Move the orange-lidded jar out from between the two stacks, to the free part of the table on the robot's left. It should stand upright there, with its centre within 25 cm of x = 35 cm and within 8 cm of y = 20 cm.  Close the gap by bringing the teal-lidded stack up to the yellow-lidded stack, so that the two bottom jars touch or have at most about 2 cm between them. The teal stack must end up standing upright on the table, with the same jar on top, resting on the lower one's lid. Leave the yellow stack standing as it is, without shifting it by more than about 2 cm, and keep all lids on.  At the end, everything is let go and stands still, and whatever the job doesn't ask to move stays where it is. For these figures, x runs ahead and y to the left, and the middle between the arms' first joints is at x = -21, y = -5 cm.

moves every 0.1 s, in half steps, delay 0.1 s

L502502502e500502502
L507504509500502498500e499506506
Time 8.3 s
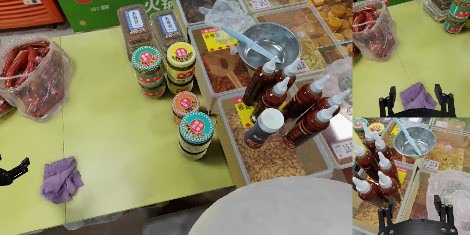C565 R612613312454558568582499557071e638621203 L399650292514561578599497484071e422645179

L516508520503504494500e500510514
L524512529505506491500e499516522
L535514541506510489500e500522530
L546514550506512487500e497524542
L557512560508516487500e498526548
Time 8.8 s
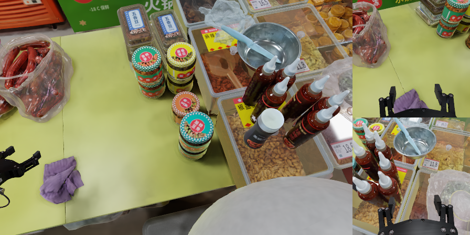C565 R612613312454558568582499557071e638621203 L408654301526556578597489476071e422649186

L566512567508518485500e497526556
L577508573508520485500e496524564
L589504578508524485500e495522570
L600498582508526487500e496520578
L608494583507528489500e495514584
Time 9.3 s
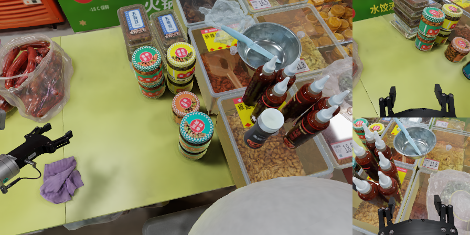C565 R612613312454558568582499557071e638621203 L426656317545548575589480459071e421654200

L617488580509532493500e495508588
L623486574507532495500e494502590
L628484569506534499500e496494592
L629482563506534503500e496486594
L626482555505534507500e496478594
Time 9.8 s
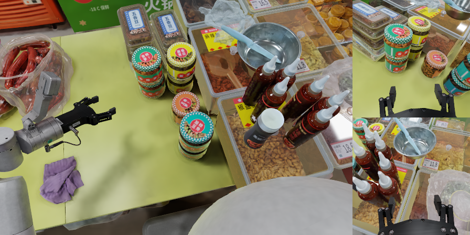C565 R612613312454558568582499557071e638621203 L461654336568544559571480433071e420653224

L621484546505532511500e496470590
L614486539504532513500e497464586
L605490532506530517500e497458582
L594496524505528521500e498452576
L580502520503526523500e499450570
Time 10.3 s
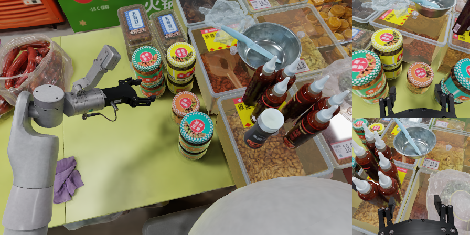C565 R612613312454558568582499557071e638621203 L485653343574551543555490417070e420645242

L564504518503522523500e502448565
L550506517503518523500e501446557
L538510515505516525500e502448549
L526510514505514523500e503450543
L517510512503510521500e502454534
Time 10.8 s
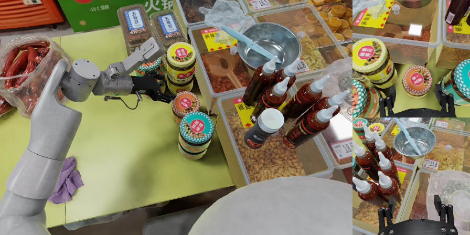C565 R612613312454558568582499557071e638621203 L498656347568566532541502409070e420632256

L509508511502508518500e502460529
L505506509502506516500e503466523
L503504508502504512500e502476514
L501502506503502506500e501486508
Le499494504
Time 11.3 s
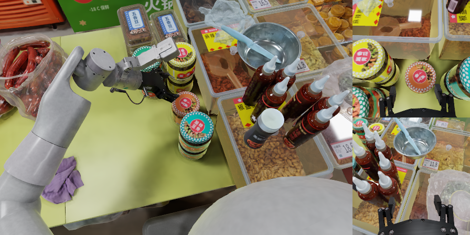C565 R612613312454558568582499557071e638621203 L499658349562572531537508407070e420626261

hold
hold
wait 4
L508506501498502502495
L516514502496504501495
L520520503496504503491
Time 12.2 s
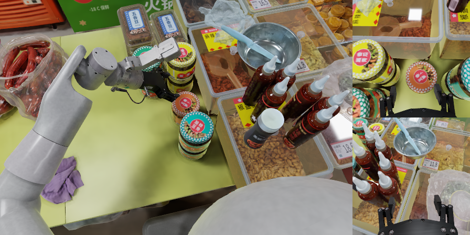C565 R612613312454558568582499557071e638621203 L500659349562573529536507407067e421625262

L520522505496504503493
L522520505496504503491
L520520505496504503494
L520520503496504501493
L520520503496504501495
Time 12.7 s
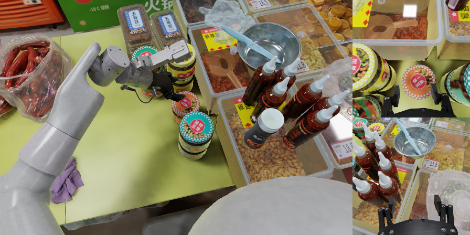C565 R612613312454558568582499557071e638621203 L506664350562575524532504405054e426625266

L520520503498504504494
L520518503498504504500
L512512502
L512512504
L512514504498502502500
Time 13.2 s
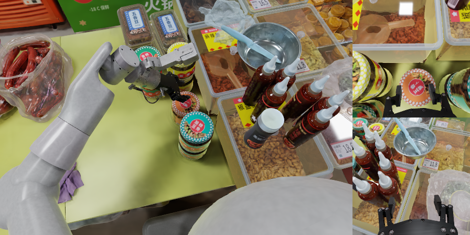C565 R612613312454558568582499557071e638621203 L509668351561577521530503405050e430625269

L514514502
L512512502
L512512504498502502500
L510514501e511492509
L508510501
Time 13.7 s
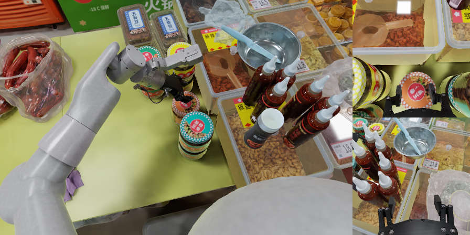C565 R612613312454558568582499557071e638621203 L512671351560577519528501404050e432625271

L506508503
L508508503498502502500
L508508501
L508506501
L506508501
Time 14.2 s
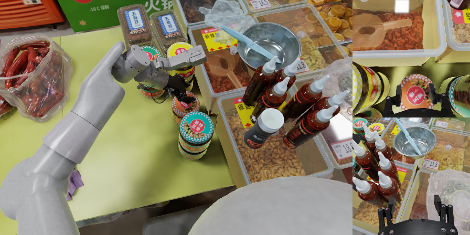C565 R612613312454558568582499557071e638621203 L514672351560578518527501404050e434625272

L506508501
L506510501
L508512501498502502500
L508512501
L506508501
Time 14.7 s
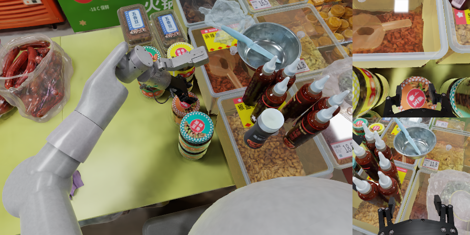C565 R612613312454558568582499557071e638621203 L516674352560578517527500404050e435625273

L506506501
L506508501
L504508501
L500506500
L500506500
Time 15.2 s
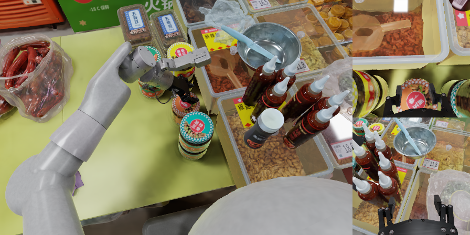C565 R612613312454558568582499557071e638621203 L517674352560578517526501404050e437625273

L500504498
L500504498
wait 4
L508510501498500500500
L514520504
L516526504
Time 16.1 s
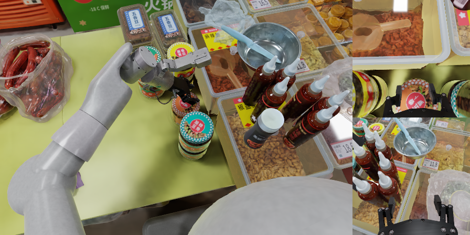C565 R612613312454558568582499557071e638621203 L518676352560579516526500404050e438626274

L516526504
L518524502
L516524502
L516524504
L516526504500502502500
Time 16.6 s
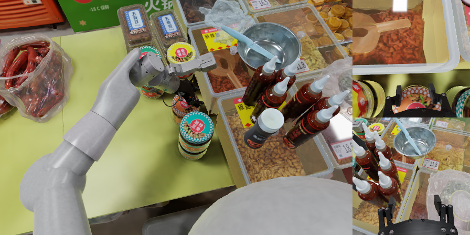C565 R612613312454558568582499557071e638621203 L522683353559579516526500404050e443628275

L518526502
L516524502
L514522504
L512518504
L512516504
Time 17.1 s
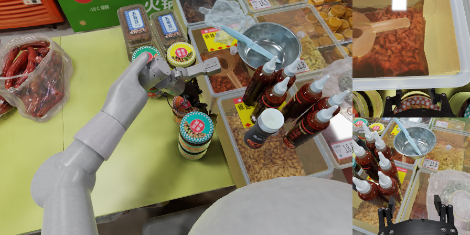C565 R612613312454558568582499557071e638621203 L526688354559579516526500403050e446630276

L512518504
L498512500
L486504496
L476500495
L477500493
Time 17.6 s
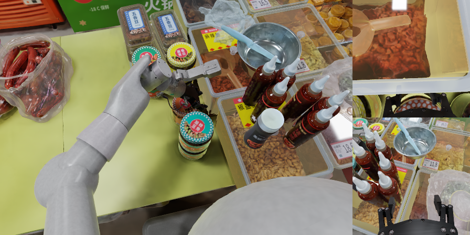C565 R612613312454558568582499557071e638621203 L525690354559579516526500403050e446631275

L471500492498498500500
L469500492
L469500492
L471500490
L469500490
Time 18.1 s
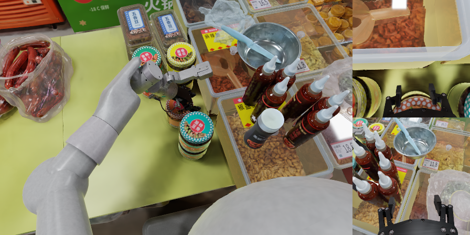C565 R612613312454558568582499557071e638621203 L517690351559579516526500403050e440631273

L469502492
L469502492
L471500492
L469500492
L469500492498498498500
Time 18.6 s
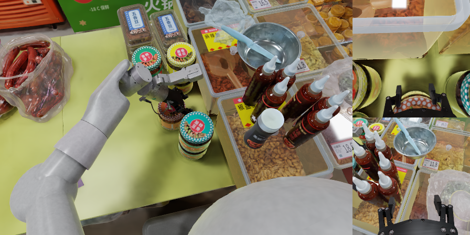C565 R612613312454558568582499557071e638621203 L511690350559579516526499403050e435631270

L469502490
L471502490
L471502490
L471502492
L469502492
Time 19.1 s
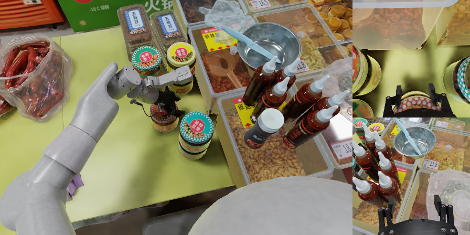C565 R612613312454558568582499557071e638621203 L504690348560579516527499404050e430631267

L469502492498498502500
L469502492
L469500490500498500500
L467500492
L469502492502496500500
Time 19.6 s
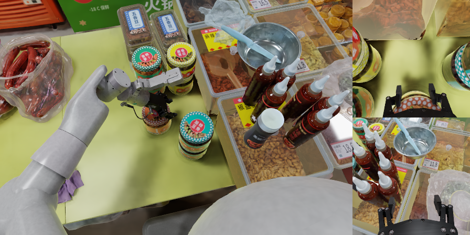C565 R612613312454558568582499557071e638621203 L496690346559579517528499404050e425630263

L469502492
L469502490
L469502492500496500500
L469500492502496500500
L469500492502496500500
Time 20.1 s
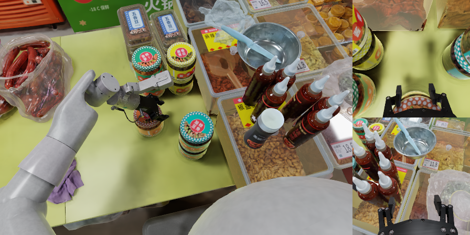C565 R612613312454558568582499557071e638621203 L490690344558579519530500405050e421630259

L471502492
L471502492502496500500
L469500492504494502500
L467500492504494502500
L469500492
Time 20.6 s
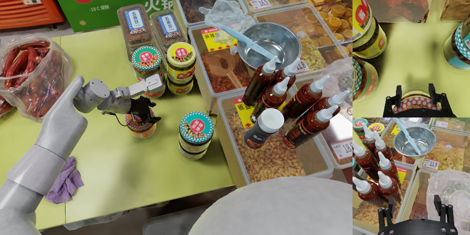C565 R612613312454558568582499557071e638621203 L483690342557579523534503406050e416630254

L469502492502496500500
L469502492504494501500
L469502492504494501500
L471502492
L471502492502496500500
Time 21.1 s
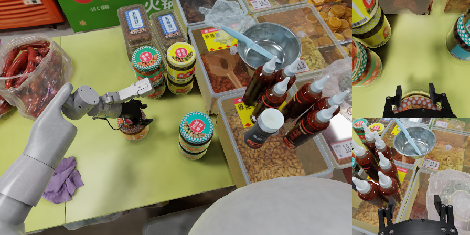C565 R612613312454558568582499557071e638621203 L475690340555579528537506407050e412629248

L469500492504494501500
L469500490504494502500
L469502490
L469500492502496500500
L469500494504494501500
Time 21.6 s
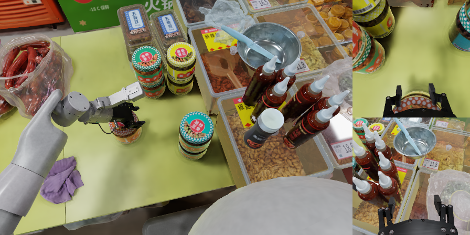C565 R612613312454558568582499557071e638621203 L469690339553578532540509409050e409629243

L469502492504494501500
L471502490502496500500
L469502492502494500500
L469500492504494501500
L469500492
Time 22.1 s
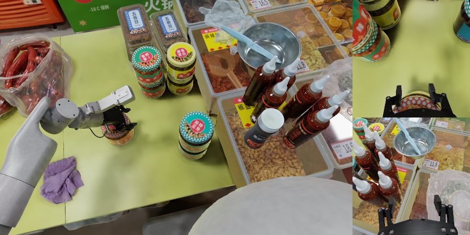C565 R612613312454558568582499557071e638621203 L461690337551577537545513411050e406628237

L469502492502496502500
L469500492504494502500
L471500492504494501500
L481502493
L497492496
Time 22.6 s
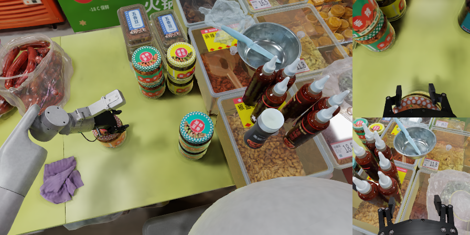C565 R612613312454558568582499557071e638621203 L455689335550577540547515413050e404626233

L506480497
L510472497500500500513
L512468500500500500513
L512468500500500500509
L510470499
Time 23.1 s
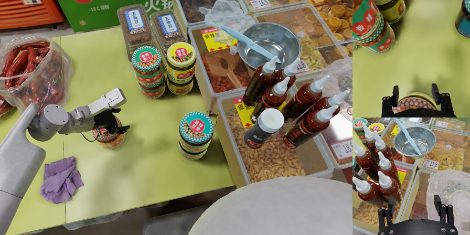C565 R612613312454558568582499557071e638621203 L458684334549578540547515413062e403625232

L510470499502500500506
L510470499502500500506
L508480501
L502490502
L500496502
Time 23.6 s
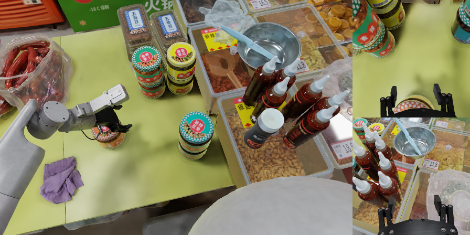C565 R612613312454558568582499557071e638621203 L460680334549577540547515413067e403624232

L500496502
L500496502
L500496502
L500496502
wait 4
L504504499e500502500
L519520492501500496500e503512494
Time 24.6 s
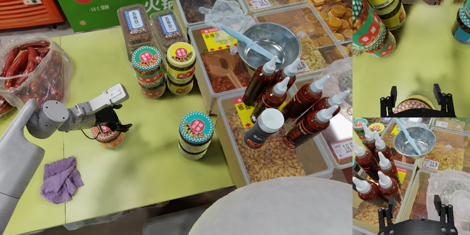C565 R612613312454558568582499557071e638621203 L460680334549577541548516413067e403625232

L542540483503498494500e506524489
L567558468503496490500e509536481
L584566456502496488500e512546473
L594570446502494484500e516550468
L599564436502490482500e518552458
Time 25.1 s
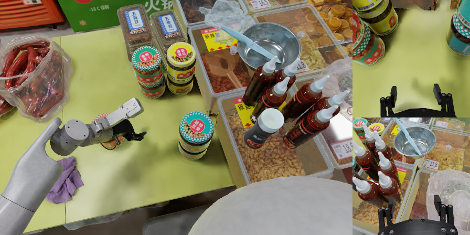C565 R612613312454558568582499557071e638621203 L477693327553570548555515418067e406634226

L596558426500486482500e519550450
L593546423499482480500e521548446
L583534422497480479500e521542444
L570522424496480481500e521536444
L557514433496480485500e519528446
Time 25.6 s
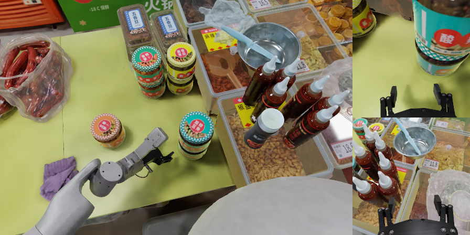C565 R612613312454558568582499557071e638621203 L495702312553563557569507428067e410643216

L544508441496482487500e516522454
L530504453495486489500e513514463
L518504472497492494500e507508477
L510500487e503504490
L504498497
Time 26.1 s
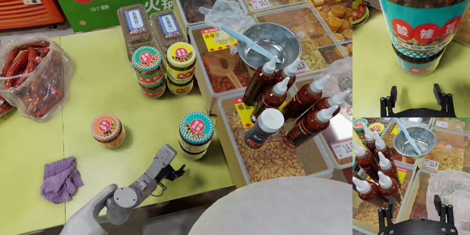C565 R612613312454558568582499557071e638621203 L501703303551561561576501436067e413648207

hold
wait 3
L512504498501488496500
L522506499499476494500
L535508494497474492500
L533508494497474492500
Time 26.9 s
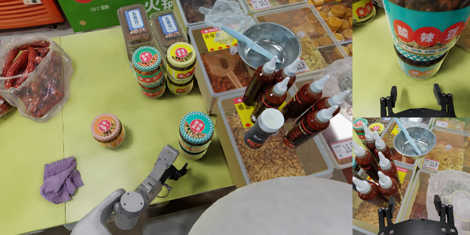C565 R612613312454558568582499557071e638621203 L504703304542559569586498449067e419653205

L533508492497474492500
L533508492497474494500
L533510494499474494500
L531512494499474492500
L531512496497474492500
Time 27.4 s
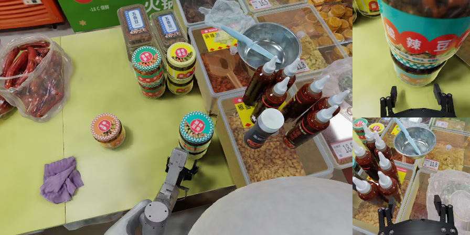C565 R612613312454558568582499557071e638621203 L510705304529557577595493469067e431662201

L530510500497476494500
L523506507499484496500
L515506510498490498500
L504504515
L502502516
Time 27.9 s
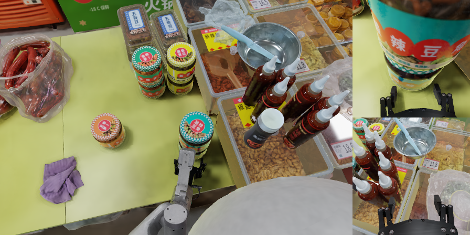C565 R612613312454558568582499557071e638621203 L515706305521558579598489483067e442668200

L497500522
L499500524
L496500530501500504500
L492500531503500506500
L492502533503500506500
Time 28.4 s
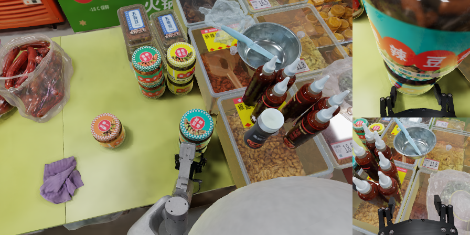C565 R612613312454558568582499557071e638621203 L515707311520558579598491482068e444669204

L490502533
L490500533501498506500
L490500533501498506500
L492500533501500506500
L490502533503500506500
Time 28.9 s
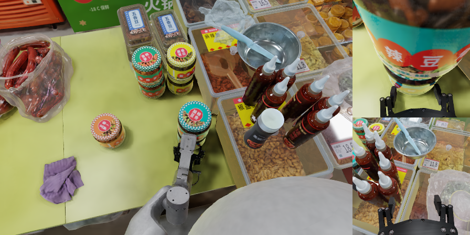C565 R612613312454558568582499557071e638621203 L513707318517558580598495482068e446670209

L490502533
L490502533501498504500
L490500533501498506500
L492500533
L492500533
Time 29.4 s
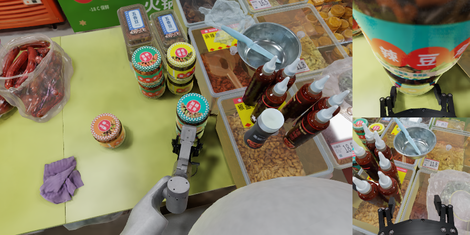C565 R612613312454558568582499557071e638621203 L512707325515558580598499482068e447671214

L490500533
L490498533
L490498533
L490498533
L490498531
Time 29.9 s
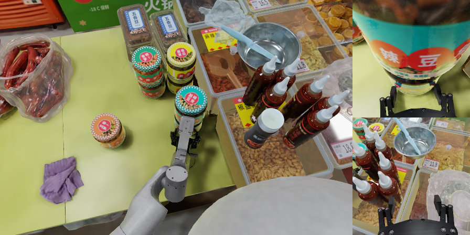C565 R612613312454558568582499557071e638621203 L511708333515558580598499482068e448671219

L493498521
L493498519
L493500521
L493500523
L493498521
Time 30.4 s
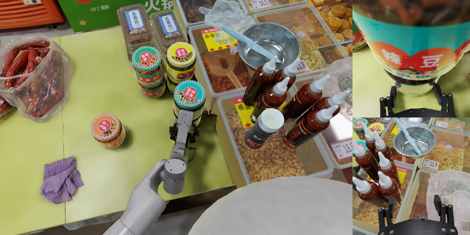C565 R612613312454558568582499557071e638621203 L510708337515558580598499482068e449671223

L493498519
L493498519
L494498517
L494498515
L494498515
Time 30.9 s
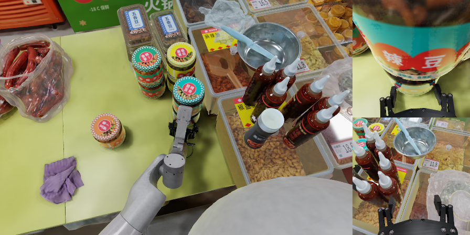C565 R612613312454558568582499557071e638621203 L509708340515558580598499482068e450670225

L494498515
L494498513
L494498513
L494498513
L494498513
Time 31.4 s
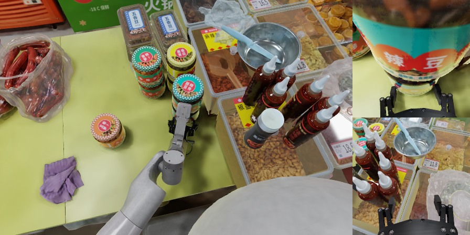C565 R612613312454558568582499557071e638621203 L509708342515558580598499482068e450670227

L494498513
L494498513
L494498513
L494498513
L494498513
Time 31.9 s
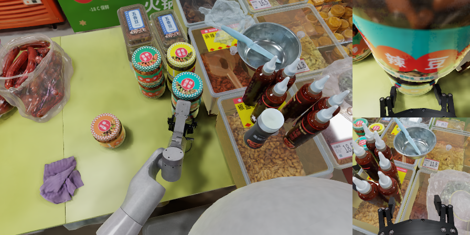C565 R612613312454558568582499557071e638621203 L508708345515558580598499482068e450670229

L497498510
L497498506
L498498504
L498498504
L498498504
L498498504
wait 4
L495496491e491498493
L489484462502500500500e469496476
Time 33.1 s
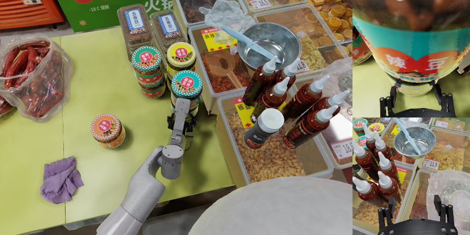C565 R612613312454558568582499557071e638621203 L507706345514557581599499483068e447669227

L483472425e445490455
L489474396e437486443
L495476397e442482446
L502486424496502499500e460486463
L505496460e484494484
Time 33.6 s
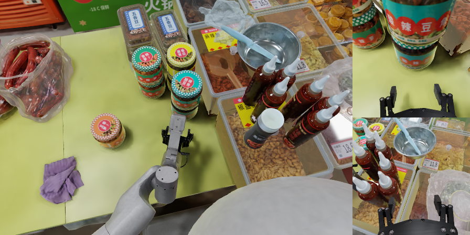C565 R612613312454558568582499557071e638621203 L503699327513557581599500484068e438667220

L506502485
L505506491
L505508493
L505508493
L505504495
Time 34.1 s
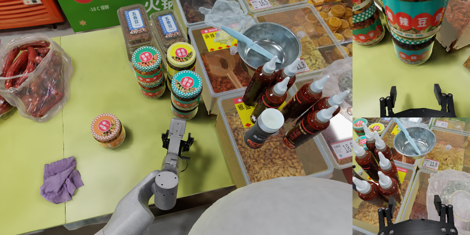C565 R612613312454558568582499557071e638621203 L504699326514557581599500484068e437666218

L502502496
hold
hold
hold
hold
